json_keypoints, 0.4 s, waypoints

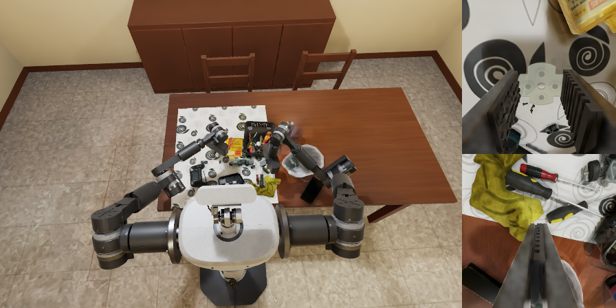R 420 -227 137, 0 -1 -100, 98 22 0, 0. L 568 58 47, 0 -1 -100, -60 -80 1, 31. Camera -180 -13 1382, 49 -1 -87, -4 -100 -1
{"right": {"points": [419.9, -226.2, 256.8, 410.0, -229.3, 136.8, 429.5, -224.9, 136.8]}, "left": {"points": [568.0, 59.1, 166.6, 552.8, 37.9, 46.8, 583.0, 78.4, 46.4]}}

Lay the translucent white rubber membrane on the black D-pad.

{"right": {"points": [419.8, -226.3, 256.7, 409.9, -229.4, 136.7, 429.4, -224.9, 136.7]}, "left": {"points": [500.8, 4.4, 168.8, 482.3, -9.1, 49.0, 519.0, 15.5, 48.7]}}
